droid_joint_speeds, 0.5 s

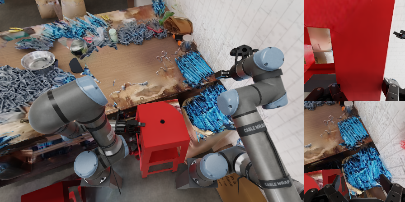R joints -72 -54 -112 -77 81 15, 379 -368 414, 47 -2 -88, 1 -100 3, 87. L joints -56 -101 -152 -107 35 90, 233 35 111, -2 -100 0, 0 0 100, 75. Camera -152 8 1061, 51 -1 -86, 1 -100 2

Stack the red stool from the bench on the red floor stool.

[0.00, 0.00, 0.00, 0.00, 0.00, 0.00, 0.00, 0.00, -0.65, 0.04, 0.61, 0.00, 0.00, 0.60]
